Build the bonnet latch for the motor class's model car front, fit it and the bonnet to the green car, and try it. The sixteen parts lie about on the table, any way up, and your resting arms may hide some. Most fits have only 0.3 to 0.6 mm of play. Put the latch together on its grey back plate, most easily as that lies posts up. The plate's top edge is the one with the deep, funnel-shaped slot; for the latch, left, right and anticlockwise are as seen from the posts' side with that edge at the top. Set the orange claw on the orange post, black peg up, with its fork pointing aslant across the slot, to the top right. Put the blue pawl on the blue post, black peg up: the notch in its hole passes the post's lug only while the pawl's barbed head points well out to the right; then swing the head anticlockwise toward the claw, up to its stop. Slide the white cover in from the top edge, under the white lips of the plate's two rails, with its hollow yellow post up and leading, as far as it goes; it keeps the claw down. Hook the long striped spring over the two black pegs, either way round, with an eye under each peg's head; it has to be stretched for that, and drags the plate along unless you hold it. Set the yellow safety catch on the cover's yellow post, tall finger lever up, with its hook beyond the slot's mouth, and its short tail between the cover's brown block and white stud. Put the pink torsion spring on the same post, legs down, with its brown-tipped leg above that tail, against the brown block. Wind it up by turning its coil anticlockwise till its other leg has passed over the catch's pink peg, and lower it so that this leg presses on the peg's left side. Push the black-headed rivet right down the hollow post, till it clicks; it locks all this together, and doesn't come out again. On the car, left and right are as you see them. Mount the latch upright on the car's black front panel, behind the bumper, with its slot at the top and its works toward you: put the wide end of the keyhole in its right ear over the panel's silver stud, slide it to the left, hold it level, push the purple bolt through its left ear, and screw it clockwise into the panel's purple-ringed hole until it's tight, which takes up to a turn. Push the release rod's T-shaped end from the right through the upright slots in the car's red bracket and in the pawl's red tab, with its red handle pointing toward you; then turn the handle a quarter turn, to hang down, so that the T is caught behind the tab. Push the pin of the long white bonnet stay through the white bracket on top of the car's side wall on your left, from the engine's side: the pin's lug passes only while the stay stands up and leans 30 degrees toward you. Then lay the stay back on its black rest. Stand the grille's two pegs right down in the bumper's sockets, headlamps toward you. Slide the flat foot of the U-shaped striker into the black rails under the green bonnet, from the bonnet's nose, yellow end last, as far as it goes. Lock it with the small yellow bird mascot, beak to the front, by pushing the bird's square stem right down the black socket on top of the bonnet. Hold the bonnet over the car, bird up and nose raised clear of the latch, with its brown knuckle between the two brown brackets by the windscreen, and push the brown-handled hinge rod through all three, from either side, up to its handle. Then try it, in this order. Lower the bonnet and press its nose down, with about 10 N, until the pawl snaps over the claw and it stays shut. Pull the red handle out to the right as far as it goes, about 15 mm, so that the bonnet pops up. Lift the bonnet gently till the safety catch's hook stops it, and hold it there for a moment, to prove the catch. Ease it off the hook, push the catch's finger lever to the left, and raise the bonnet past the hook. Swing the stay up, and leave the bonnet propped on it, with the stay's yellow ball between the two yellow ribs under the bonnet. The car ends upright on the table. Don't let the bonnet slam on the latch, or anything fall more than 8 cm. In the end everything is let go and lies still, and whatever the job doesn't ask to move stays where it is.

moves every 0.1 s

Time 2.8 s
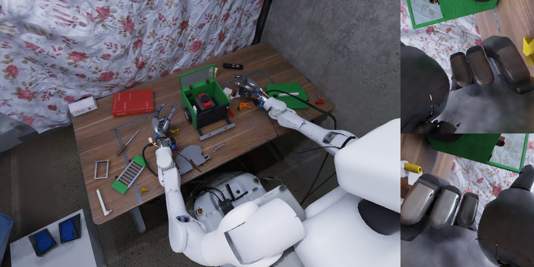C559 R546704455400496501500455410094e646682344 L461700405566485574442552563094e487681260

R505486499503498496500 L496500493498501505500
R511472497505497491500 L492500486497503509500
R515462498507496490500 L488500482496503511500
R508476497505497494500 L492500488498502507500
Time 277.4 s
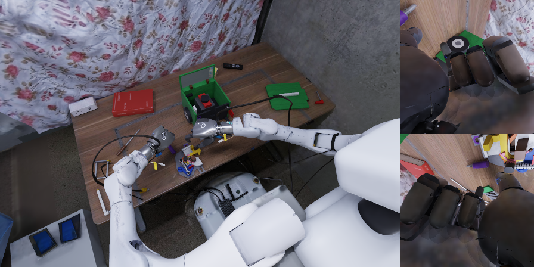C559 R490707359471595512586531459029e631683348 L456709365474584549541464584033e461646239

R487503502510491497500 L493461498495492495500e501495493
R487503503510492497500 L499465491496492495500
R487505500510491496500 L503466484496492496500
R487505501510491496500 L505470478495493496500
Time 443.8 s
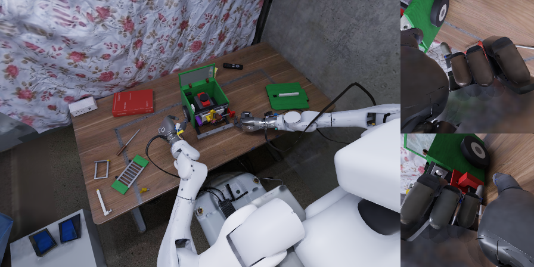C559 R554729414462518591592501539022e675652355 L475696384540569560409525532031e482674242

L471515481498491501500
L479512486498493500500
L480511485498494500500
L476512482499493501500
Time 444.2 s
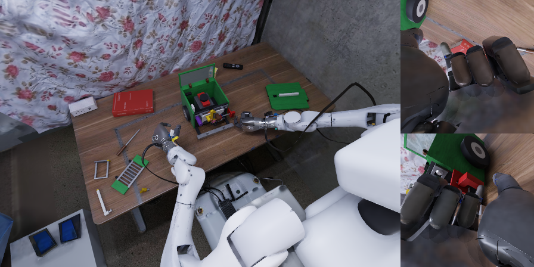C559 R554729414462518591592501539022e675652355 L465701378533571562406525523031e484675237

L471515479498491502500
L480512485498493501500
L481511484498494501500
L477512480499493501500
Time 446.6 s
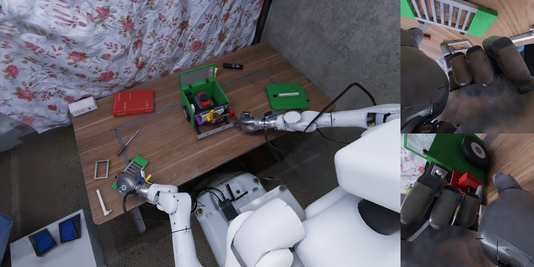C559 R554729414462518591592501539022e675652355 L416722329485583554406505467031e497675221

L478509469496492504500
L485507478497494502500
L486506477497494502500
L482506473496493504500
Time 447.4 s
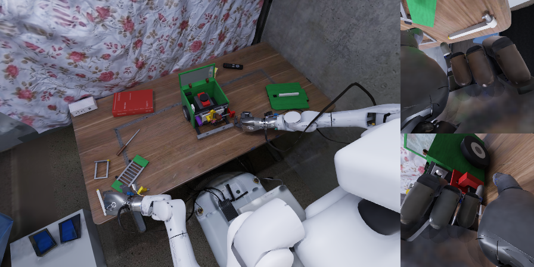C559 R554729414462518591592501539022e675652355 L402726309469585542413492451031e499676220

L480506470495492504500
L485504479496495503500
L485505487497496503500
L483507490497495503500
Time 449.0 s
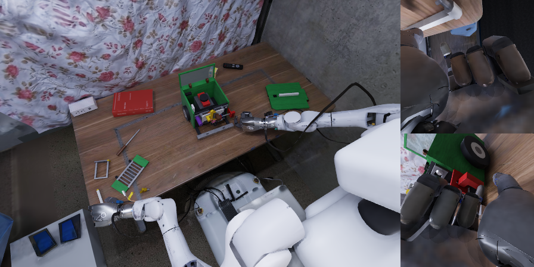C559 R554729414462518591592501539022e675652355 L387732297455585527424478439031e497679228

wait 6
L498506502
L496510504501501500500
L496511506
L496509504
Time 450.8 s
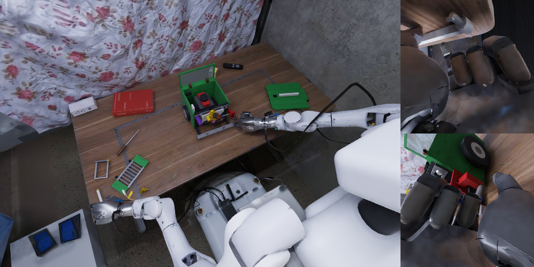C559 R554729414462518591592501539022e675652355 L384738300454585528423478440031e497681233

L500504499501500499483
L500503498500500500483
L500502498500500500488
L500501499500499500493
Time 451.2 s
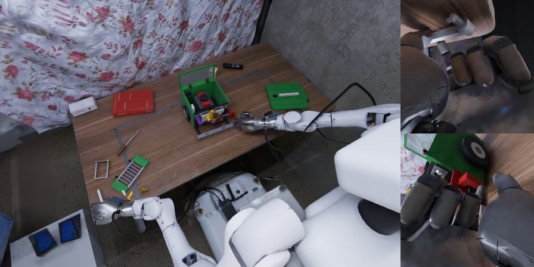C559 R554729414462518591592501539022e675652355 L384739300454584528423479440010e497681233

L500501499500499500493
L500502499500500499493
hold
hold
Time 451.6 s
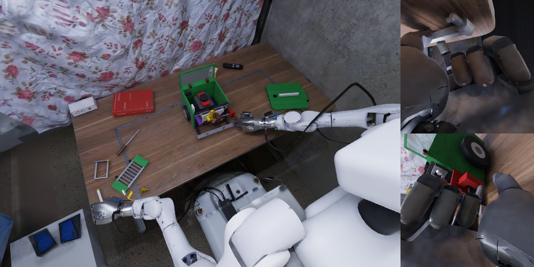C559 R554729414462518591592501539022e675652355 L383739300454584528423479440010e497681233

L501502499
L501502499
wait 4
R490499488498496502500 L501492500
R480497477495493505500 L502484500
R475496472493492506500 L501476501500501500493
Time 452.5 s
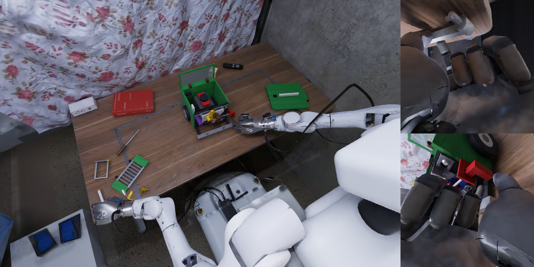C559 R550728410457519588590505543022e675653355 L385738299457586528423481440009e497681232

R483497482496494504500 L498477502
R483497482496494504500 L506480507502504499493
R479497477494493505500 L515484512503508496493
R474495473493492506500 L518481513504509496493
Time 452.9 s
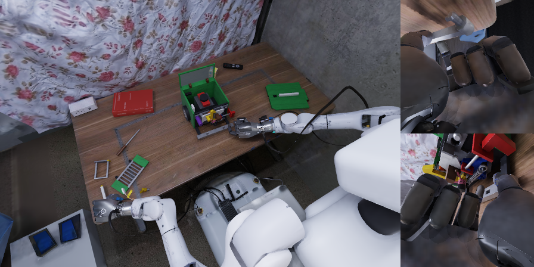C559 R541727399445524580584516552022e672656355 L390732302464587534417487445009e496677225

R482496482496494504500 L511484508503506498493
R483496483496494504500 L512486509502506497493
R479497478495493505500 L516487512503508496493
R475496473494492506500 L518486513504509495493
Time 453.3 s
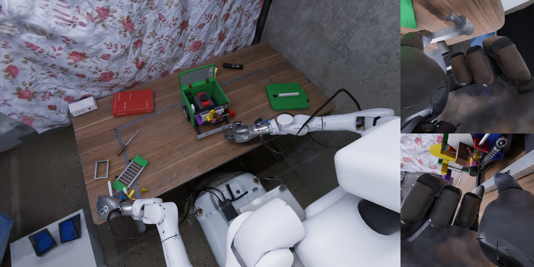C559 R533726390436525573577525559022e669659355 L397729307476588540411497454009e496673219

R482497481495495504500 L511490508502506497493
R482496482496495504500 L510489509502506498493
R478496477495493505500 L515489513504508496493
R475496473493491506500 L518488514504509495493
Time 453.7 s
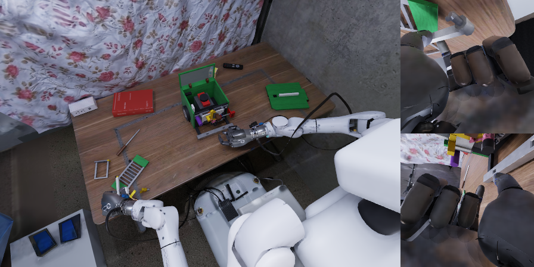C559 R525725381428526564569535563022e665664355 L405728311488588546407506463009e496669213

R483497482495494504500 L510489508502506498493
R483497483496495504500 L511489509503506498493
R478496477495493506500 L516490513504508495493
R474496472494492506500 L518489514504509495493
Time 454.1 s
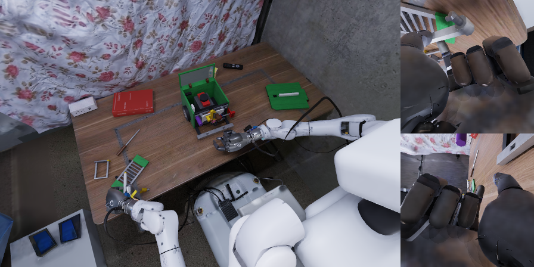C559 R519724373421525556561543566022e660668355 L411726314498587550405514472009e495666210

R482498483496495504500 L509489509502506498493
R483497483495494504500 L510491509502506497493
R479496477494492505500 L515491513504508496493
R474495473494492506500 L518490514504509495493
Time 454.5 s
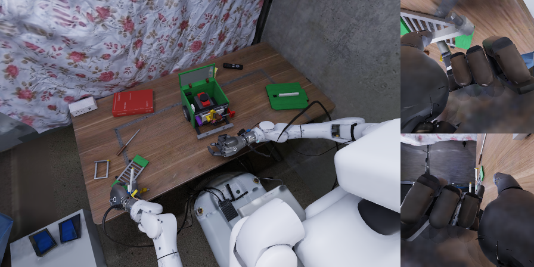C559 R510722363414524545550553569022e652673355 L419725319513584553404524485009e495662207

R482497482496495504500 L511492509502506497493
R492499494 L513490512503507496493
R498500500 L523490518505511493493
L517490514504509496493
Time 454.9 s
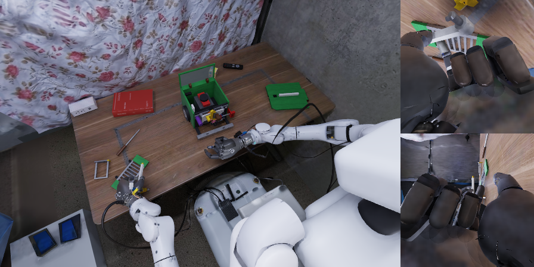C559 R507722360412523542547556569022e648675354 L428723324527580554406534498009e494660205

R499498500 L515492512504508496493
R499498500 L522493516505511493493
R499499499 L516493513504508495493
L515493513503508495493
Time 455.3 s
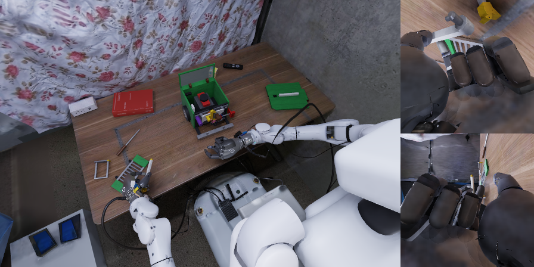C559 R507722360412523542547556569022e648675354 L437722329542573553411543512009e493658205

L523493518504511492493
L516492515504509495493
L516493515505509495493
L524495518505511493493
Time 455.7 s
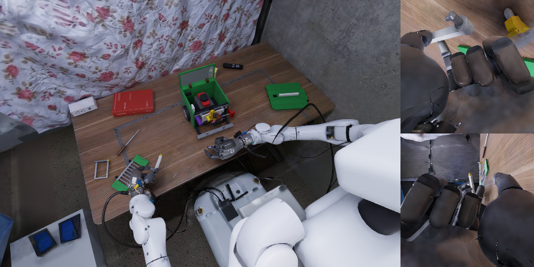C559 R507722359412523542547556569022e648675354 L447720334558564550419552527009e490658206

L517495516504508495493
L518495516504508495493
L524495519505511492493
L518496516504509494493
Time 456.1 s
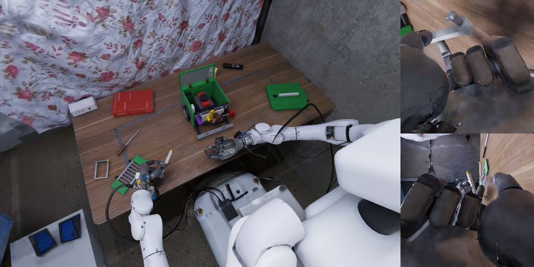C559 R507722359412523542547556569022e648675354 L457719340571555544430559540009e487660210

L517496516504509495493
L524496519505511493493
Re499497505 L518497517504508495493
Re499496505 L518497517504508494493
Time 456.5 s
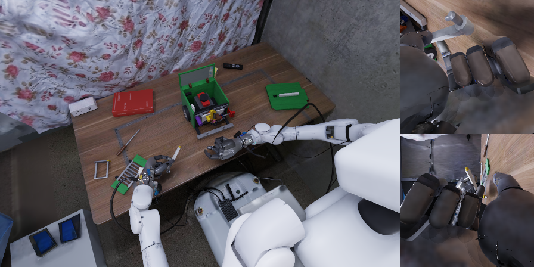C559 R506721359412522541546556569022e647674355 L466719345582545537442563552009e484662216

R501501502 L525496519505511492493
R501501502 L519497517504509495493
R501501502 L518498518504509495493
R501501502 L524497520505511492493
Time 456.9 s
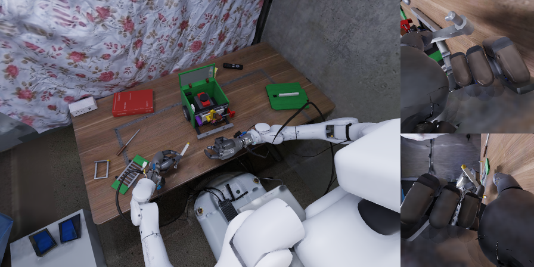C559 R506722359412522541546556569022e647674355 L475719350591533526458566562009e482666224

R500501502 L519497517504508494493
R500501502 L520498518505508494493
R501501501 L525498520506511492493
L520499518504508494493
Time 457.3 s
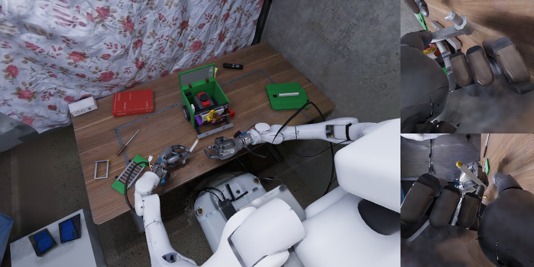C559 R506722359412522541546556569022e647674356 L485719356597521514475566570009e482672235

L518499519504508494493
R501501501 L521499518504509493493
R501501501 L521499519504508494493
L510498513503504497493
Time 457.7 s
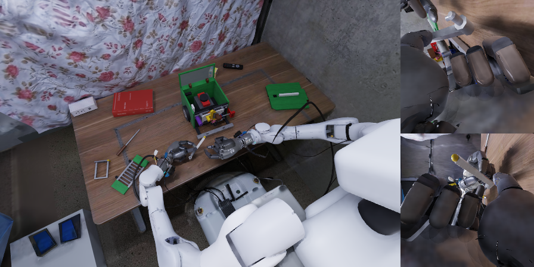C559 R507722359412522541546556569022e647674356 L493719360599512504489565575009e482676245

L507499511503504498493
L509501510503504497493
L510501511502504497493
L508501509502503498493
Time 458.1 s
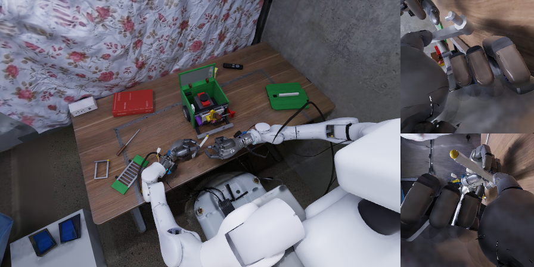C559 R507722360412522541546556569022e648674356 L497720363600507498497564577009e484678253

L506499509502503499493
L506500508502502499493
L505499508502502499493
Re498497505 L505500507502503499493
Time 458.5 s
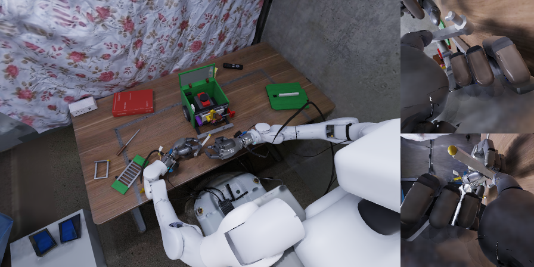C559 R507722359412523541547556568022e648674356 L500721365600504494502562578009e484679258

Re498497505 L504500508
L502499507
L501499504
R499499502 L499499503
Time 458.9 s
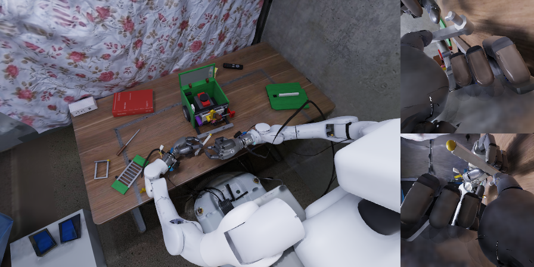C559 R507722359412523541546556569022e647673357 L501721366600503493503562579009e485679260

L500499503
L500498503
L500499503
L499499503
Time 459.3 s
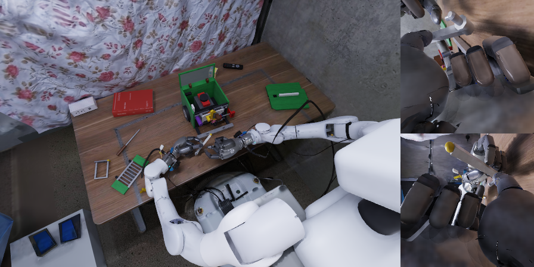C559 R507722360412523541547556569022e647673357 L501720366600503493503562579009e485679260

L499500503
L499499503
L499499503
L499499503
L499499503
L500499503
R494502502500499500500 L500498503
R490503504 L500498503
R489503505499498500500 L499499503
R492503504 L499500503
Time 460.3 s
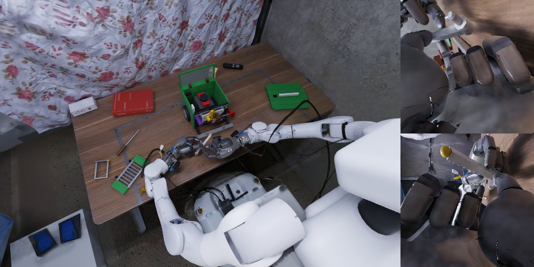C559 R503723361411522539545557569023e643674357 L501721366600503493503562579009e485679260

R493503505 L499500503
R493502504 L499499503
R493502503 L499499503
R494502503 L500498503
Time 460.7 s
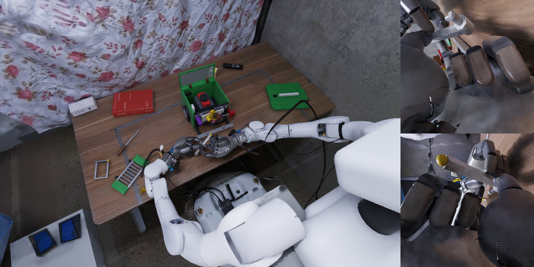C559 R500723362411523539545557569023e640674358 L501721366600503493503562579009e485679260

R496502502 L500498503
R498501502 L499499503
Re498497504 L499500503
R500500500500499500476e499497504 L499499503
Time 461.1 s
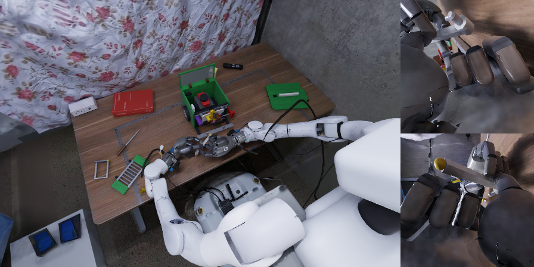C559 R499724363411523539545557569016e638674358 L501721366600503493503562579009e485679260

R501501500500499499476 L499498503
R500498499500500500492 L498500503
R500498499500500500492 L498500503
R500498499500500501492 L498500503
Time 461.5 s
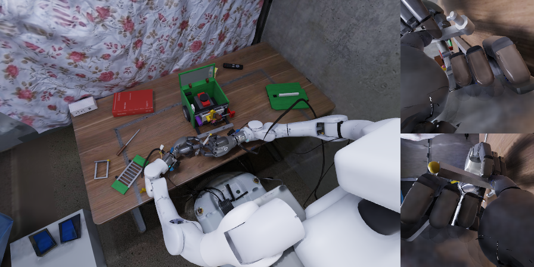C559 R500724363411523539545556569010e638674359 L501720366600503493504561579009e485679260

L499500503
R500499498 L499500502
R500499498 L499500501
R500499497 L499500501
R500499497
R500499497
R500499497
R500499497
R500499497
R499499497
R499499497
R500499497
R500499497
R499499497 L499500501500500499520
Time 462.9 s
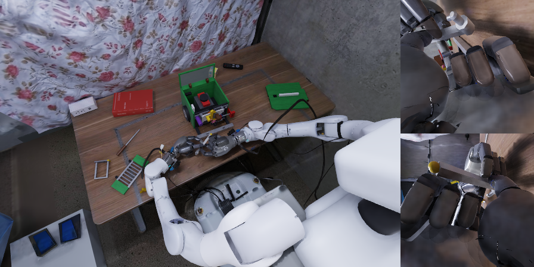C559 R500724363411523540545557569010e638674359 L501720366600504493503561579009e485679260

R499499498 L499500501500500499520
R500499498 L499500501500500500514
L502498500
L502498500
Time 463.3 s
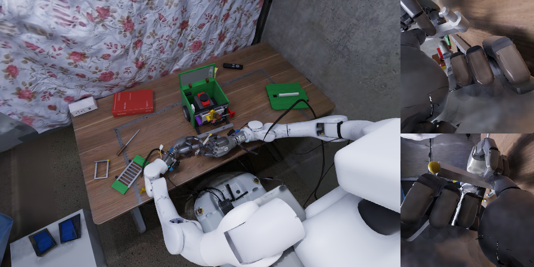C559 R500724363411522539544557569010e638674358 L500721366600504494502562579024e485679261

L502497500
L502497500
L495497500
L490497500
L488497501
L494497501
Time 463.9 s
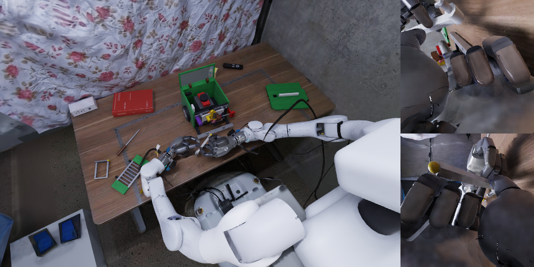C559 R500723362411522539544557569010e638674358 L496721367600504494502562578024e483678263

L496497501
L496497500
L495497500
L495497500
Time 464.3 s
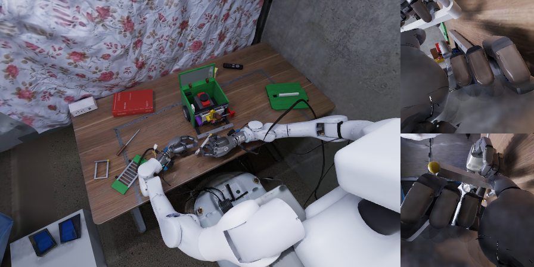C559 R500724362411522539545557569010e638674358 L493721367600504494502562578024e482677265

L495497500e493494505
L496497500e492494505
hold
L503500499
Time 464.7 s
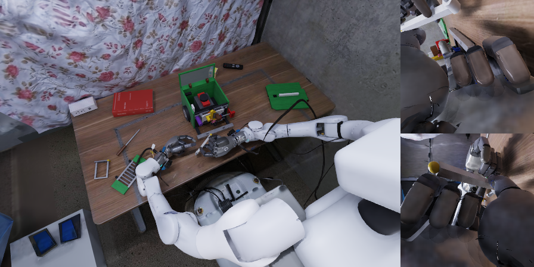C559 R500724363411523539545557569010e638674358 L491720367600504494502562579024e481675267

L503499499
L502498499
L502498498
L503498498
L503499498
L503499498
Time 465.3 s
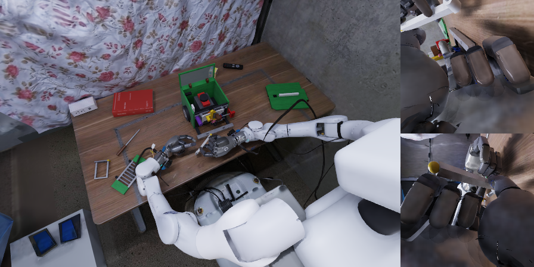C559 R500724363411523539545557569010e638674358 L491720367600504494502561579024e480675267

L502499498
L502499498
L502499498
L503499498
L503499498
L502500499
L502500499
L502499499
L503499499
L503499499
R504500502495506500492 L503495502
R509501504490513500492 L503491506
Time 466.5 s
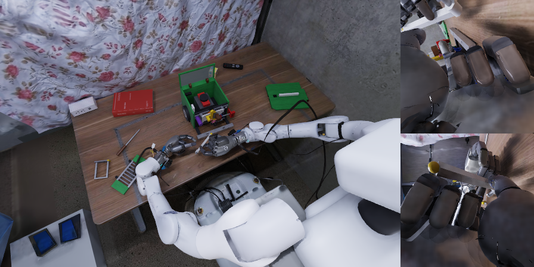C559 R500724364414525544549560563010e640675357 L491719368600504494503562579024e480675267

R513503501487515501492 L502493504
R514503500486514501492 L502496501
R513503501486514501492 L501499499
R513501502487515501492 L501499499
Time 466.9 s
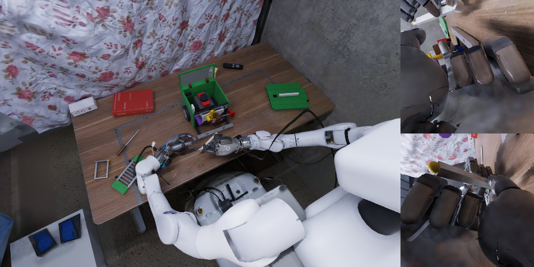C559 R506725367424534556560570539010e648677350 L491718369600504494503561579024e480675267

R513501501486515500492
R513502501485514500492 L502499499
R513501502486513501492 L502499499
R514501502486513500492 Le495496498
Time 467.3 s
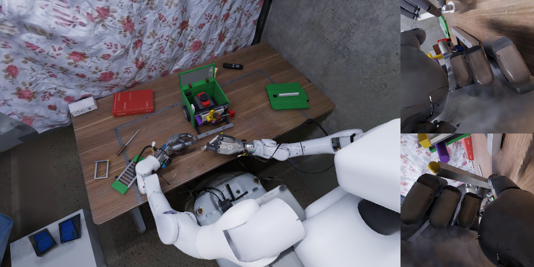C559 R510726368435544562565574515010e653679345 L491718369600504494503561579024e480675267

R514501503485513499492 Le494496498
R513500503484513500492 L503501498
R513500503484512500492 L503500499
R513501503484512500492
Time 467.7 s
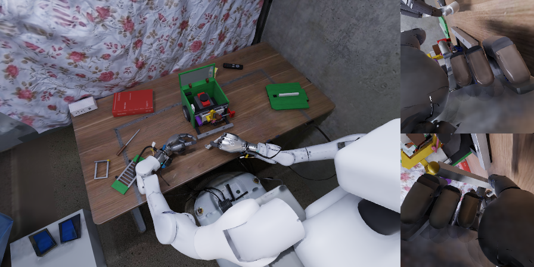C559 R516728371449561561566573482010e658680339 L491718369600504494503562579024e479674266

R513500505484511499492
R514500505483511499492
R514498506484511500492
R514499505483510500492
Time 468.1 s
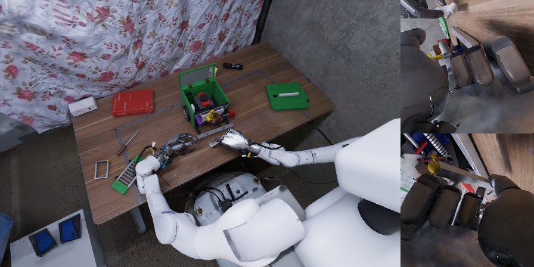C559 R521729373458574553563565458010e661679336 L492718369600504493503561579024e479674267

R514500505483509499492
R514499507483508499492
R514498507482508500492
R515498509482508500492
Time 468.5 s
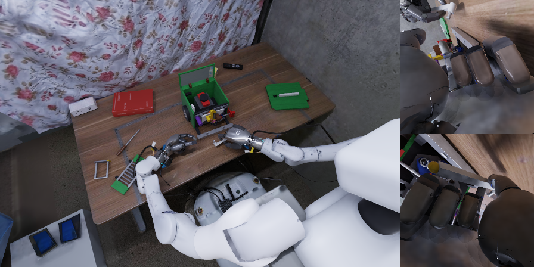C559 R527730375465587535558549435010e665677336 L492718368600504493503561579024e479674267

R515498509482507500492
R515498509483506500492 Le496496499
R515498510483504500492 Le495496499
R515499509482504500492
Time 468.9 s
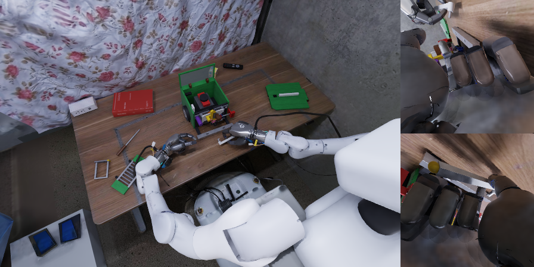C559 R533732377468594512552528420010e669674338 L492718369600504493503561579024e477673267

R516499512482503501492
R516499511482502501492
R518500514482502501492
R518500514482501501492
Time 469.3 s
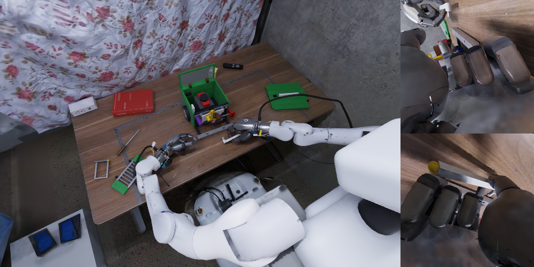C559 R541732380467593483550501413009e673667342 L492718368600504493503561579024e477673267

R519501514482500501492
R518501515483499502492
R511500513491500501492
R506505511497500500492
